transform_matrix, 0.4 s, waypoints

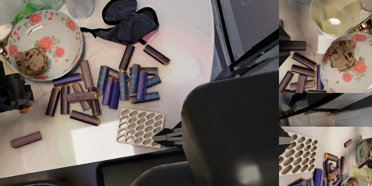R 139 44 30, 8 82 -56, 100 -9 1, 0. L 262 351 118, 2 0 -100, 12 -99 1, 20. Camera 69 109 874, 22 -3 -97, -15 -99 0
right matrix: 0.044 0.996 0.081 0.139 0.560 -0.092 0.823 0.044 0.827 0.009 -0.562 0.030; gripper: 0.000
left matrix: 0.992 0.125 0.019 0.262 0.125 -0.992 -0.004 0.351 0.019 0.006 -1.000 0.118; gripper: 0.020

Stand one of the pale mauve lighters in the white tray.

right matrix: 0.057 0.995 0.081 0.138 0.574 -0.099 0.813 0.041 0.817 0.000 -0.577 0.023
left matrix: 0.963 0.241 -0.122 0.245 0.236 -0.970 -0.059 0.230 -0.133 0.028 -0.991 0.114; gripper: 0.014
